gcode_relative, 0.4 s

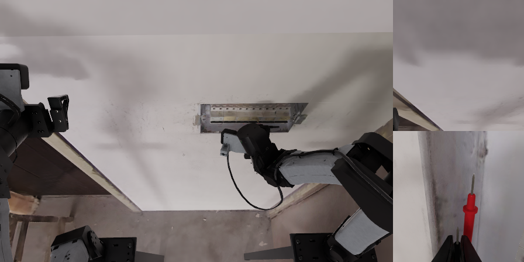R 343 -130 16, 80 -1 -60, 60 1 80, 7. L 278 355 309, 84 0 -54, 0 -100 -1, 98. Camera -23 42 790, 42 0 -91, -2 -100 -1

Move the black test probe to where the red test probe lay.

T1 G91 G1 X0.0 Y-2.1 Z0.0 A-0.2 B0.2 C-0.5 S1.5
